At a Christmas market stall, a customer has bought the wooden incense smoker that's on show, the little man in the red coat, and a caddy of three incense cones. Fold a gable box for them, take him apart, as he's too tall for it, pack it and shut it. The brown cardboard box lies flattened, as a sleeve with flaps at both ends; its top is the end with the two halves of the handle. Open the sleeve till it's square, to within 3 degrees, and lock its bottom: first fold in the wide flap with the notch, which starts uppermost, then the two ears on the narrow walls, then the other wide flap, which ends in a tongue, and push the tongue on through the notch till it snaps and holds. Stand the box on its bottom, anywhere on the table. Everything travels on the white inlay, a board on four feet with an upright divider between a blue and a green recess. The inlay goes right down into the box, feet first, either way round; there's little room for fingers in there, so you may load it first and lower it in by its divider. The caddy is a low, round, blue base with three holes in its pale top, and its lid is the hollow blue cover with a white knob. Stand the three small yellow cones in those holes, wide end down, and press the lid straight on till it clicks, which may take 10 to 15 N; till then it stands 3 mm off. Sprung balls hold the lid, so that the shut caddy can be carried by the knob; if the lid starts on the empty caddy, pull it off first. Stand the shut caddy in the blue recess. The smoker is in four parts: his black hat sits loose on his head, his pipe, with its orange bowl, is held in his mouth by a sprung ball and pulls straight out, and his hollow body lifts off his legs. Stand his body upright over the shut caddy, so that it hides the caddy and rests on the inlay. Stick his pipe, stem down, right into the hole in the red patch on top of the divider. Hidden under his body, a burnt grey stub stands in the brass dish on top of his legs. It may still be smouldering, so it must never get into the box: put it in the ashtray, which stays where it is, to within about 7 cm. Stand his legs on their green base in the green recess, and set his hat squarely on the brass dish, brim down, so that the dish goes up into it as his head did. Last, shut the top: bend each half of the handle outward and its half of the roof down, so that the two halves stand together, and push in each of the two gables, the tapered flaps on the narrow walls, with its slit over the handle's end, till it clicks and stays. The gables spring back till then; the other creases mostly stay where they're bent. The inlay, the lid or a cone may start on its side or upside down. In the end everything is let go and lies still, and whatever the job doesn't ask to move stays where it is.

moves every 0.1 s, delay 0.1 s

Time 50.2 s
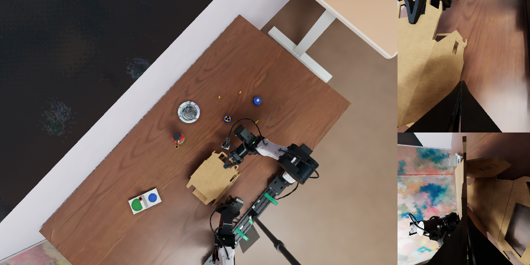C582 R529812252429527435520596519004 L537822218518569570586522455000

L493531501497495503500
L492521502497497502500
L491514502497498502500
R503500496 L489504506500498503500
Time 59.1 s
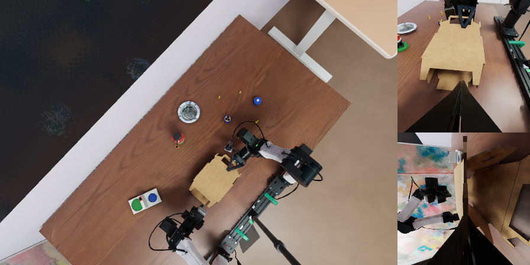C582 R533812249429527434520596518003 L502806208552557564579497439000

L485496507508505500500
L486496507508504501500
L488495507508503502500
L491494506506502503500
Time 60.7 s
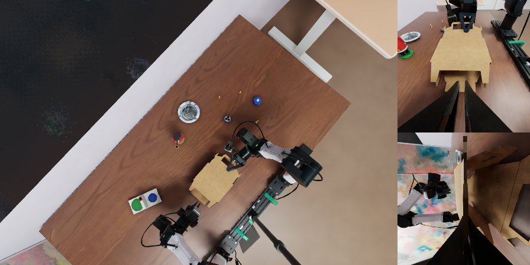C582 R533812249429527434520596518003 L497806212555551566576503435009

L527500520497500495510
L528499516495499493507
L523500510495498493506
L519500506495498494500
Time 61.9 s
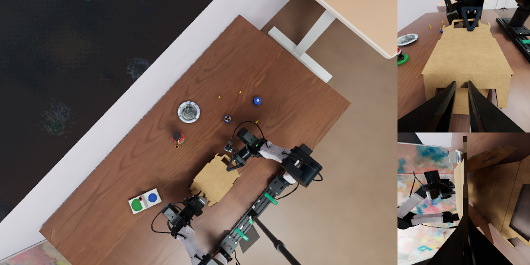C582 R533812249429527434520596518003 L503813222554550568576505435020

L521515504494501496500
L522512505494500496500
L520510502494500496500
L518509498493500495500
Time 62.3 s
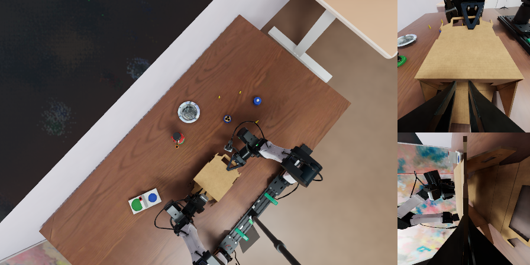C582 R533812250429527435519596519003 L505815225554550568576507435020

L510506489494501495500
L503504482496501496500
L494501477
L484497478502501502500
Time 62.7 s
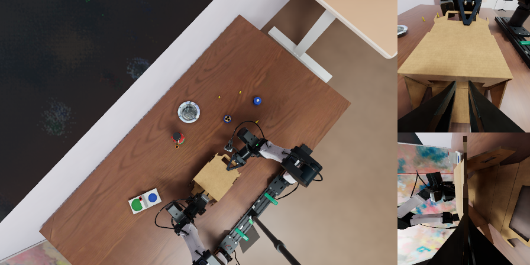C582 R533812250429527435519596519003 L507817221557552564576496435020

L486497487504502504500
L489496489505503505488
L492496487504503504488
L491496486504503504495
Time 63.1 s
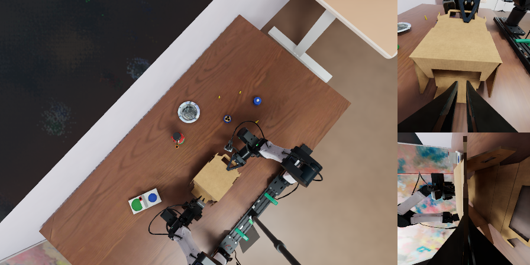C582 R533812250429527435519596519003 L502816215557551564577496436010

L492497489504503504500
L494497491503503504500
L496499494502502503500
L496499494502502503493
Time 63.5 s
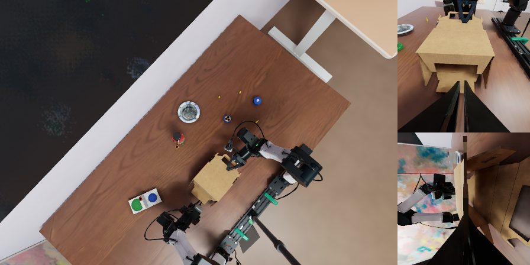C582 R533812250429527435519596519003 L500814211557551565576498435007

L497500493501501502493
L497500492
L497499492
L497500493
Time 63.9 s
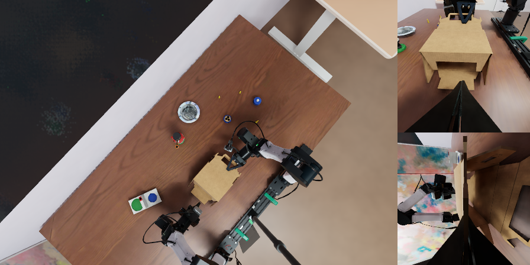C582 R533812250429527435520596518003 L499814209557550566576499435000

L498501496
L500502497
L501502498
L501502498
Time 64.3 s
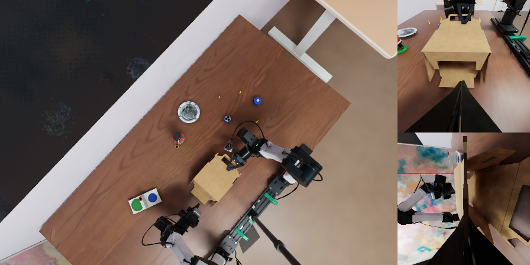C582 R533812250429527435520596518003 L498813209556549566576501435000

L501502498
L501502498
L501502498
L500502499
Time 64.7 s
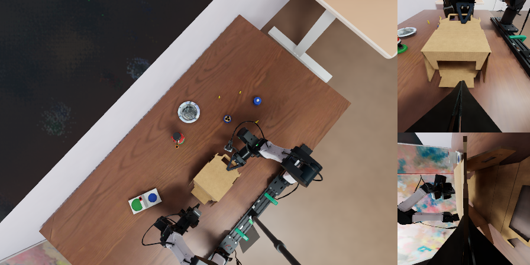C582 R533812250429527435520596518003 L498813208557550566575501434000

hold
hold
hold
hold
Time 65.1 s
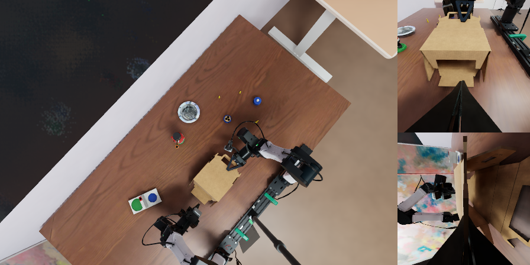C582 R533812249429527435520596518003 L498814208556551565575501434000

L505501500500500500514
L509501499500500500510
L521504497500500500531
L533505495499500499523
L538503495499500498531
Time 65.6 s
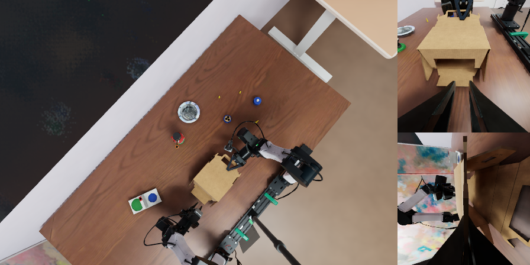C582 R533812249429527435520596518003 L500815207555551565575503434028

L536502496498499496520
L527501496498498495516
L521500497498498495507
L514507499499499496500
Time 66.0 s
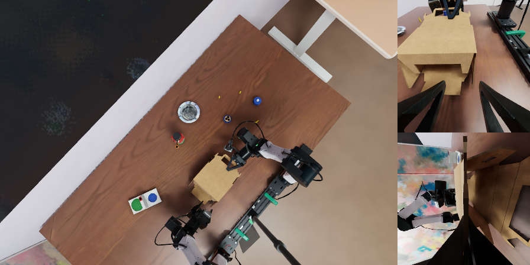C582 R533812249429527435520596518003 L509817206555553565575503434058

L512514500499499496500
L511520500499499495500
L513524498498499494500
L506517507498500494500
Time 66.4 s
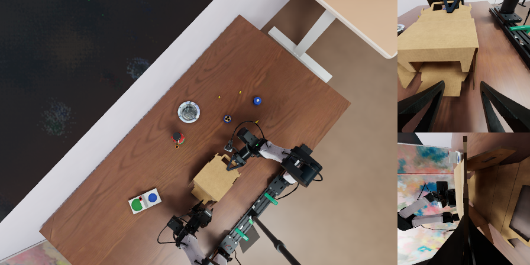C582 R533812249429527435520596518003 L509822207554553566575506434060

L500508514498500494500
L498502514499500495500
L494498518500499496500
L495498519500499496500
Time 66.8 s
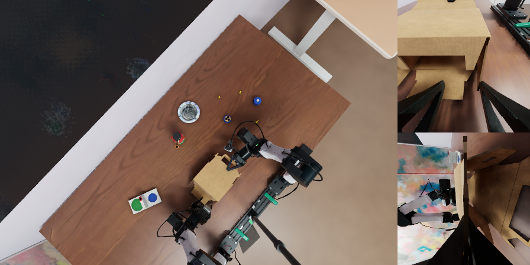C582 R533812249429527435520596518003 L508826210555553564575502434060

L495497520500499497500
L498497514500499497500
L502497512500499496500
L504497513501500497500
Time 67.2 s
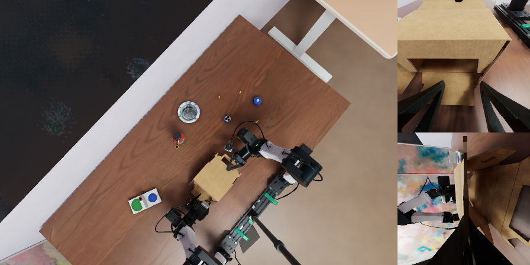C582 R533812249429527435520596518003 L506826214555553564575501434060

L505497514
L506497513500500497500
L506497512500499496500
L506497512500499496500
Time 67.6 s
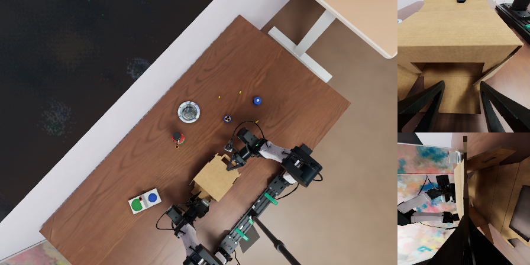C582 R533812249429527435519596518003 L506826218555553565575503434060

L506497510499499496500
L506498506499500496500
L505498504499500496500
L504498504
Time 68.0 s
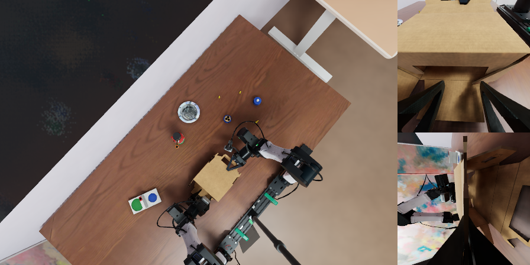C582 R533812249429527435519596518003 L507826219555553565576502435060

L504498504
L504497504
L504498503
L503498502
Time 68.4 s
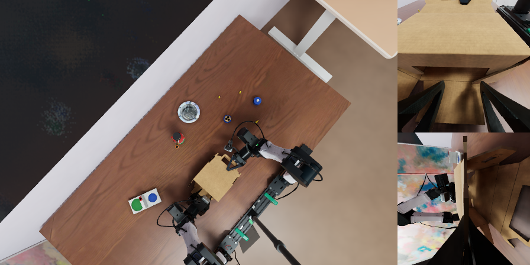C582 R533812249429527435519596518003 L507826220556553564576500435060

L502498501
L502498501
L501498501
hold
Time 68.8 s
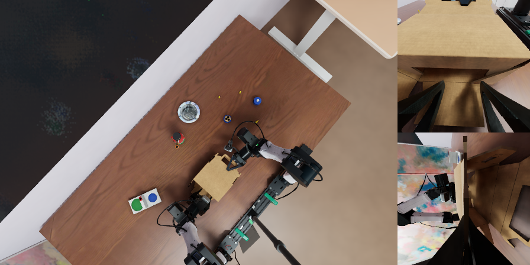C582 R533812249429527435519596518003 L508826220556552564576499435060

hold
hold
hold
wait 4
L490496493501500501487
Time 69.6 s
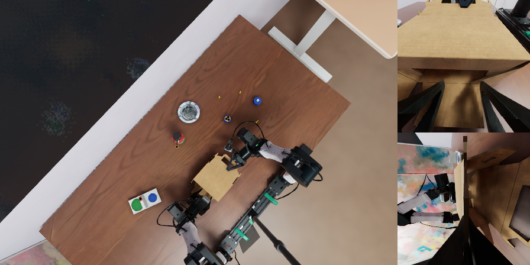C582 R533812249429527435519596518003 L508825221557551565576499435060

L481491486501500501487
L470481489502500503500
L463474494504501506500
L461480509505502507508
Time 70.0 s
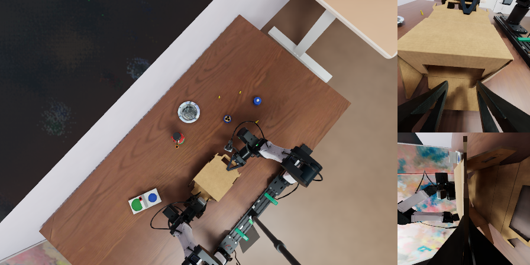C582 R533812249429527435519596518003 L503820218559550563576492435048

L462491520505502508508
L475501515503502505505
L481503512
L482503513
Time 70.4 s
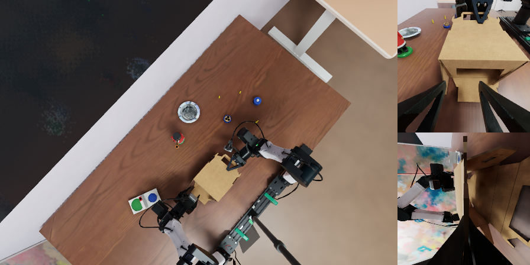C582 R533812249429527435519596518003 L492816224557550565575500434055

L483503512499500501505
L488503508499500501505
L495511502
L498520500
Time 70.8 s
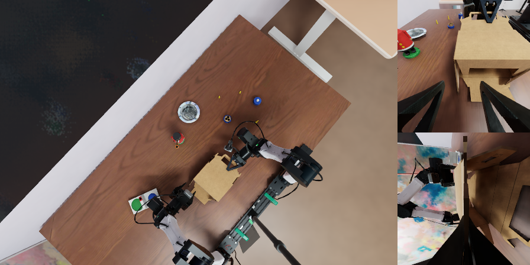C582 R533812249429527435519596518003 L487816228557550565575502434060

L501526498
L504529497497499499500
L516522489496499498500
L528516481495499496500
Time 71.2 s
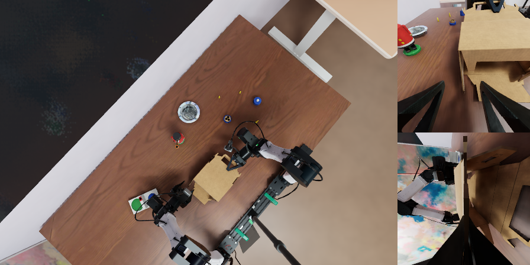C582 R533812249429527435519596518003 L486822230555550567575505434060

L535510479495500496500
L533501483497500499500
L531495494
L531496501
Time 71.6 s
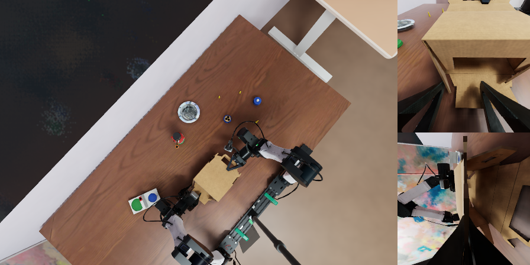C582 R533812249429527435519596518003 L495826226557550565575502433060

L523498500496498498500
L514499496495497497500
L502496485495497498488
L495492475497499499488
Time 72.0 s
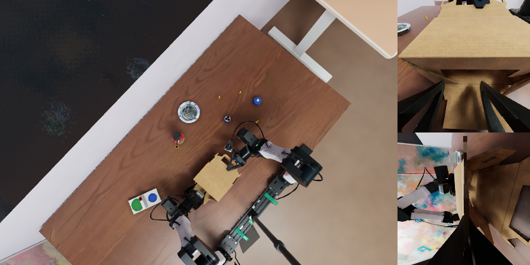C582 R533812249429527435519596518003 L501826227557550565575501434057

L490492470494499506485
L480492473495500515490
L479494475491502521487
L479499474488502522492
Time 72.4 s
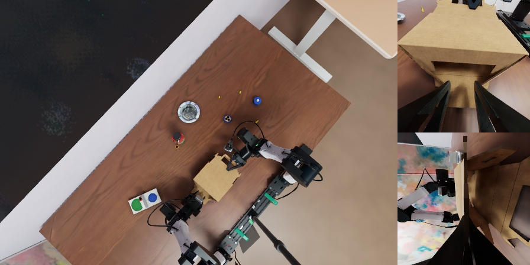C582 R533812249429527435519596518003 L501823219558554561575493435037

L481503478489502519500
L482505479489501518492
L484505480490501516492
L485503481490500514500
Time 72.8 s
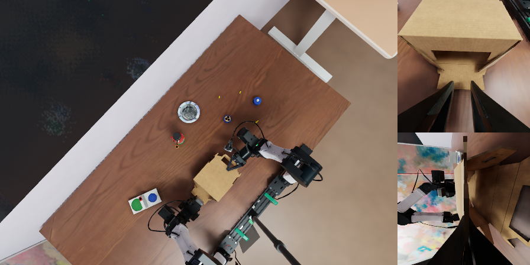C582 R533812249429527435519596518003 L498823214551567554575497434026

L486502482491500513500
L487502483491500512500
L487501483492500511500
L487501483492500511500
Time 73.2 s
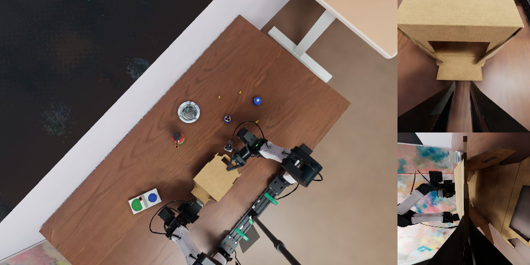C582 R533812249429527435519596518003 L496823211546574549575498433024

L487500485493500511500
L488499488495500509500
L489499490496500508500
L490499492497500507500
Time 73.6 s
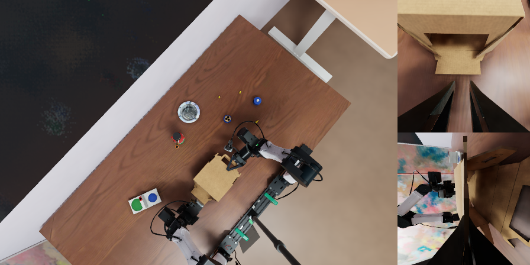C582 R533812249429527435519596518003 L495824208543578545574498433024

L491499493498499506500
L492499493498499506500
L492498493498499506500
L494499494498500504500
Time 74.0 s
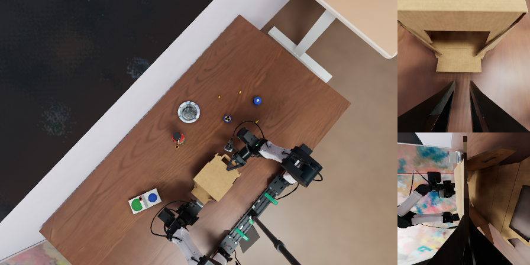C582 R533812249429527435519596518003 L494823208540580545575499434024

L497501495
L499502497
hold
hold
